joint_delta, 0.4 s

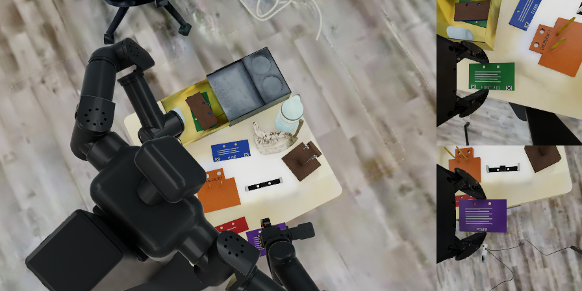R joints -56 -81 117 -130 -132 -12 -49, 165 -304 90, 0 0 -100, -54 -84 0, 92. L joints -64 39 -128 -126 54 65 21, 119 179 33, 0 0 -100, -99 17 0, 78. Camera 9 -213 1981, 14 14 -98, 69 -72 0

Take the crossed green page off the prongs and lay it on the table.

R500500500500500500500488 L497486462527457468476487
